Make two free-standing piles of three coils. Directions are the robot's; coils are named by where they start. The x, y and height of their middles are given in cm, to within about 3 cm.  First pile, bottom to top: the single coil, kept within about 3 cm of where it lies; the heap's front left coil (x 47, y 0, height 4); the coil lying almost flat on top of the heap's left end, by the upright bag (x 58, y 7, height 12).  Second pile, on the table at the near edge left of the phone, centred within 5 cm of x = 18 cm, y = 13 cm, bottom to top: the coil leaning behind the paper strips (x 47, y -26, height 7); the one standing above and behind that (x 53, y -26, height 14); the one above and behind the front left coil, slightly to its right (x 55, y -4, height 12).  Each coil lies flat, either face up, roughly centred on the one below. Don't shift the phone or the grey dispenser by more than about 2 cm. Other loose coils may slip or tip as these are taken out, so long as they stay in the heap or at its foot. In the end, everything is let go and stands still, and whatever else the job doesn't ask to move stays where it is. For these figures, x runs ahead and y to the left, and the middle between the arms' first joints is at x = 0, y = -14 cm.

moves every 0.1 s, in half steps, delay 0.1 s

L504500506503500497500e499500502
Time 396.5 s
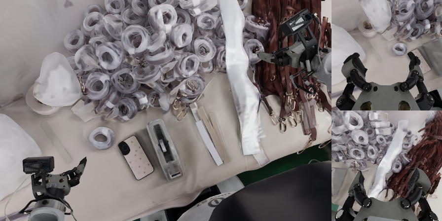C578 R578678343453559565581501558121e647677246 L423703260492559581600503507121e473691149

L518500526509498488500e501502504
L537502550515494476500e501506509
L553502570524492464500e502508513
L564506581526490456500e503508516
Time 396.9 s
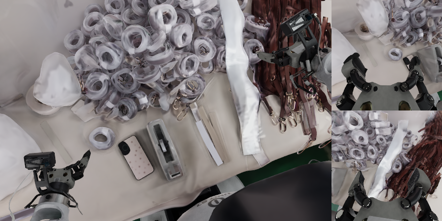C578 R578678343453559565581501558121e647677246 L428702267496552585599491510121e473691150

L567516584524484451500e503510520
L571524585521480448500e503512522
L573538580515478448500e503512522
L573552569507476451500e502512524
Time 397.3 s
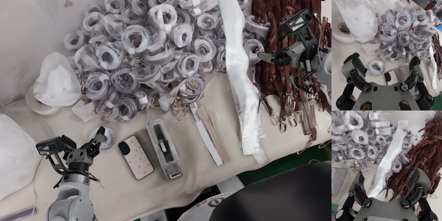C578 R578678343453559565581501558121e647677246 L441706286498536593585451521121e474693154

L575564557501476458500e504510523
L576574543494476464500e505510521
L575578527489478472500e504508518
L572576513486482480500e503506516
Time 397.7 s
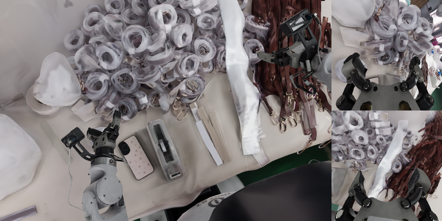C578 R578678343453559565581501558121e647677246 L454720294489540591563432537121e474695158

L564566504487486484500e503506514
L549550499486492491500e502504511
L530530498491496495500e502502507
L513510500e501502504
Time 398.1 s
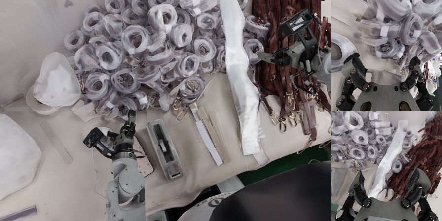C578 R578678343453559565581501558121e647677246 L463730294486548586555432547121e475696160

L506504502
L502500501
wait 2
L498508512502500501494
L495516526503500499494
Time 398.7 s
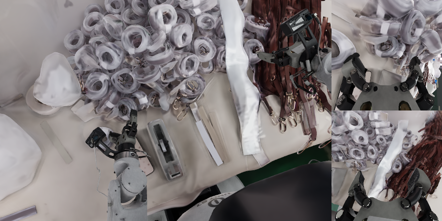C578 R578678343453559565581501558121e647677246 L464731294485549586555431548120e475696161

L492526546503502499495
L487530559
L485526552
L490518539
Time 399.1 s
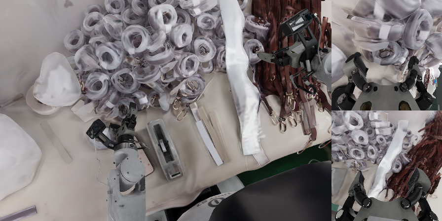C578 R578678343453559565581501558121e647677246 L462736303486548587555431547115e474698169

L494514530
L496512524
L497506514503500499460
L498502506503500499460
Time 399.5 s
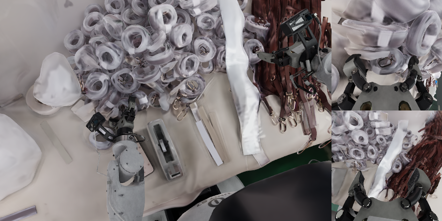C578 R578678343453559565581501558121e647677246 L461739308486547587555430546109e474699174

L497500501500500500468
L497498501500500500474
L497498501500498500474
L498498499500498500474
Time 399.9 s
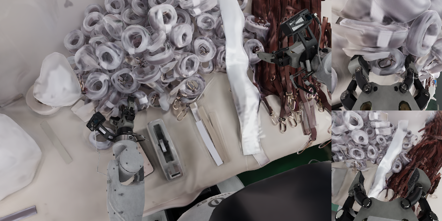C578 R578678343453559565581501558121e647677246 L461739309487547587554430546098e474699175

L498500499
L500498500
L500500500
L506492496
L514486490
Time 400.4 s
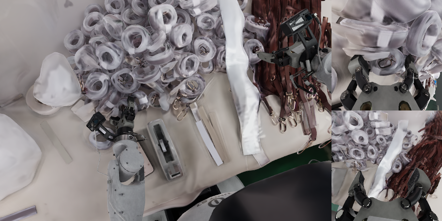C578 R578678343453559565581501558121e647677246 L461739309486547587554430546098e475699175

L530476483500502500490
L540468476499504502490
L523462466492518510490
L501458458485530518490
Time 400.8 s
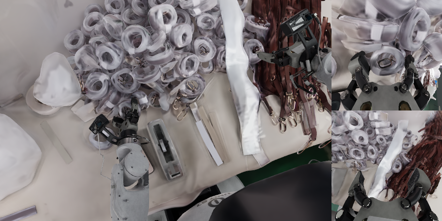C578 R578678343453559565581501558121e647677246 L467733304489549586558433546098e471698170

L473452452479538529490
L467452450475546533490
L459464455476550538490
L454478462476550538490
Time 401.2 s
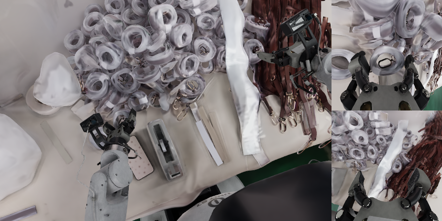C578 R578678343453559565581501558121e647677246 L462726295502561579580452536098e453692166

L453496466474550537490
L453504472474550537490
L452518474472550537490
L449524475472550537490
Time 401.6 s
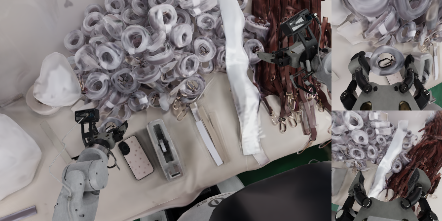C578 R578678343453559565581501558121e647677246 L453726288510576564598480508098e433680170

L452524478475544533490
L456522482478540530490
L469518487484528522490
L477512492488518515490
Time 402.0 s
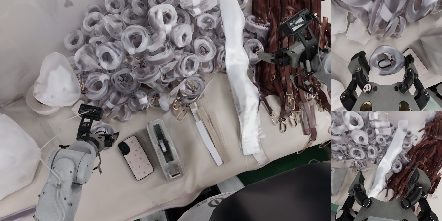C578 R578678343453559565581501558121e647677246 L444731283509589545597502478098e424673176

L491508495494508506490
L496504499
L499504497
L499504497
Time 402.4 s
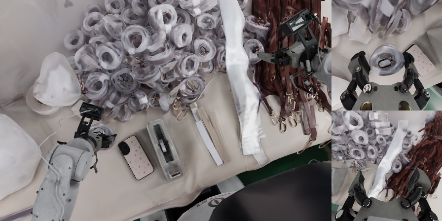C578 R578678343453559565581501558121e647677246 L443731283508590543596504474098e423672178

L499504497
L499504497
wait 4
L499514497502502501490
L498528495503502503490
L500534494
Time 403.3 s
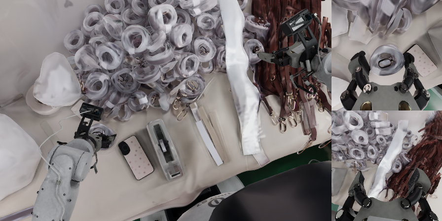C578 R578678343453559565581501558121e647677246 L443734283507589544596506473098e423672178

L502530494
L503524499
L503520499
L504512499500500500524
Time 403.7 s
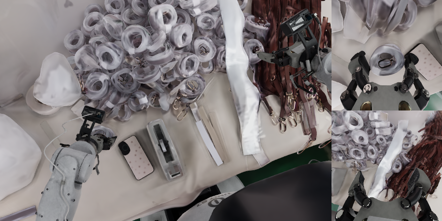C578 R578678343453559565581501558121e647677246 L442738282506590544596506473098e424673177

L503504499500500500524
L502500501501500498520
L502500501501500498505
hold
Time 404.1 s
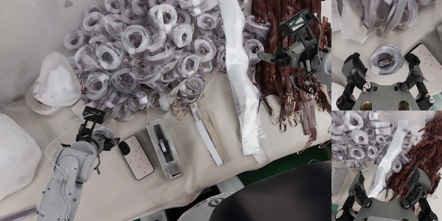C578 R578678343453559565581501558121e647677246 L443739282507590544596506474120e424673177

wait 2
L499482491
L498466482
L493434485502504501500
L490410488
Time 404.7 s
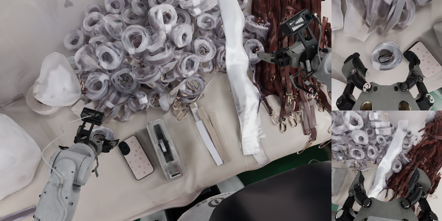C578 R578678343453559565581501558121e647677246 L442735280507590544596505473120e423671176

L478392526504512501500
L472388564506520500500
L472400605509522499500
L479416622509524499500
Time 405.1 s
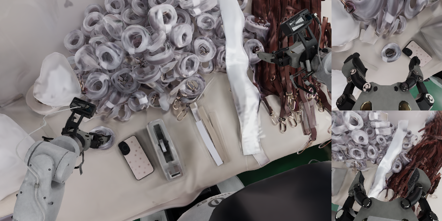C578 R578678343453559565581501558121e647677246 L439716286513589544593505463120e419666181

L498452627508524496500e509492620
L505480625507522498500e515484618
L507498592504516499500
L507500562503510499500
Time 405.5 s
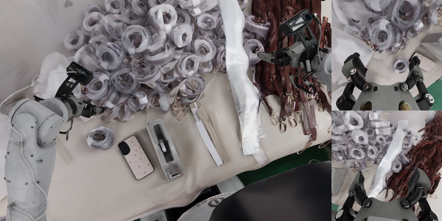C578 R578678343453559565581501558121e647677246 L438708309521587545585506448120e421666202

L502502529
L502500511
hold
hold
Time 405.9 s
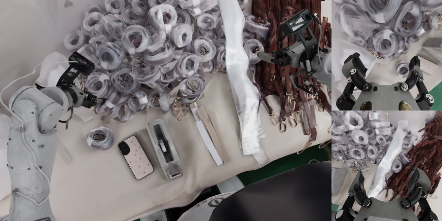C578 R578678343453559565581501558121e647677246 L439708315523586545584506446120e424665209

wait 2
L501514509497494497494
L502528518493490491494
L509550529492488487500
L510564538490486486500
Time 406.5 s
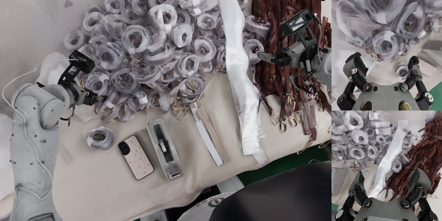C578 R578678343453559565581501558121e647677246 L439712318525586544586501449115e425666211

L511558528493492491500
L511540521
L508528513
L509524512
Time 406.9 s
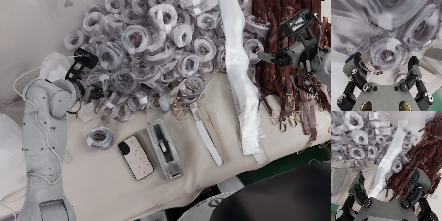C578 R578678343453559565581501558121e647677246 L441721323527586542588495453115e430668218

L502516505500498500460
L501510498497498501460
L499508496497500501468
L499504497500500500479
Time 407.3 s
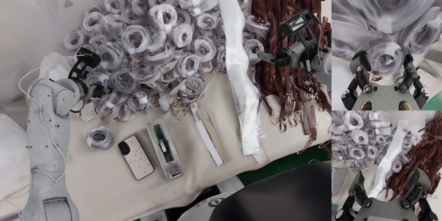C578 R578678343453559565581501558121e647677246 L442723325527586543589495454093e432669219

L499502497500500500479
L499502497500500500479
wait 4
L500492494
L502482490
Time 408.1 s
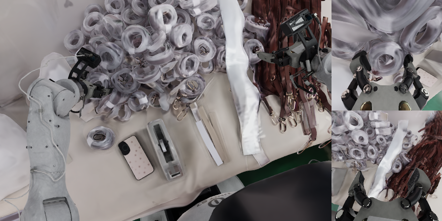C578 R578678343453559565581501558121e647677246 L442724324527586543588495454093e431669218

L505464485
L511444483
L502448460497502503490
L492458440492504505490
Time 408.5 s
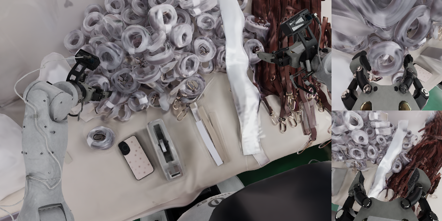C578 R578678343453559565581501558121e647677246 L443717318526588540588495454093e427667213

L481466412486506510490
L475468393483506511490e443452435
L483490388480508514490e444446433
L488514387479510518490
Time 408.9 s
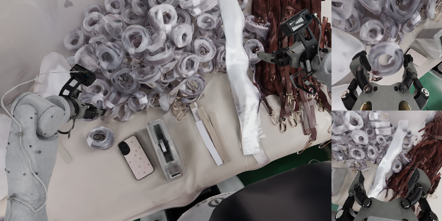C578 R578678343453559565581501558121e647677246 L439712300522593529587494452093e421663204

L513542407480510514490
L521560425481506510490
L525552449485506505490e491482490
L517536470492504505490e487474500
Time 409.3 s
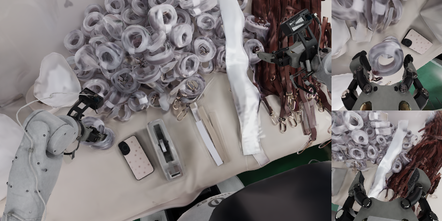C578 R578678343453559565581501558121e647677246 L441721282515598514585495448093e416660196

L505510491
L504500499
L502494505
L502494505
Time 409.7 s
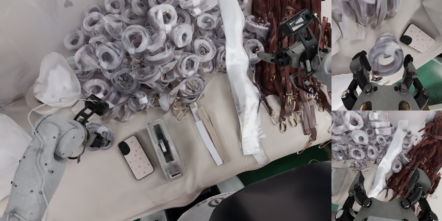C578 R578678343453559565581501558121e647677246 L442725279512599511585495447093e415657195

L502494505
L502496505
L502496505
hold
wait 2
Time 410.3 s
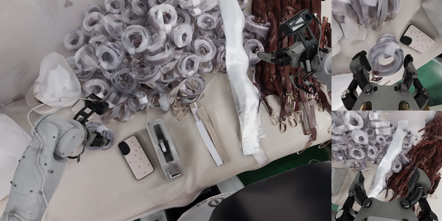C578 R578678343453559565581501558121e647677246 L442724280512598512585496447093e415657196

hold
L502514501
L502528501501500498490
L499536497
L497534497e497492503
L499526497e496488505
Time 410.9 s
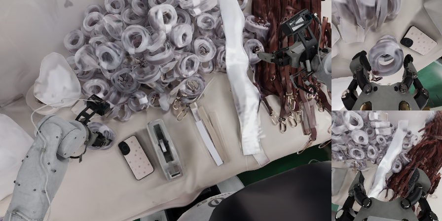C578 R578678343453559565581501558121e647677246 L443729280514598513585495447093e415658196

L494518498
L494510500500500500529
L496504501500500500529
L498502499500500500523
